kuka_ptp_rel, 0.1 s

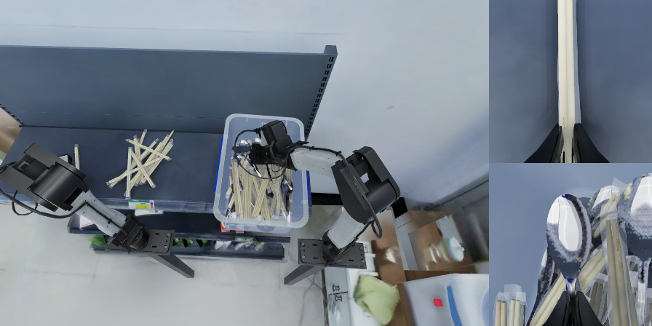R joints 36 96 50 -5 -13 30, 310 -37 70, 37 54 -76, 29 -84 -46, 6. L joints 66 97 43 -15 18 37, 185 592 9, 43 19 -88, 42 -91 1, 9. Camera -176 -38 884, 49 3 -87, 7 -100 1

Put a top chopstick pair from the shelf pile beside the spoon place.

R: GRIP(0.0)
L: PTP_REL {A1 0.01, A2 -0.04, A3 -0.21, A4 0.33, A5 0.18, A6 0.08}
L: GRIP(0.0)
